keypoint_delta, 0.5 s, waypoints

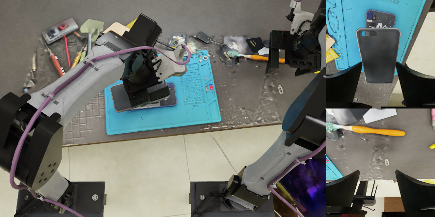R 378 771 352, -7 98 18, 100 8 -2, 87. L -27 766 282, 33 94 5, 28 -5 -96, 80. Camera 852, 4 96 29, 100 -5 0

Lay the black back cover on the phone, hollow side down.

R518542500516512437515498470 L509524510463512505500500489
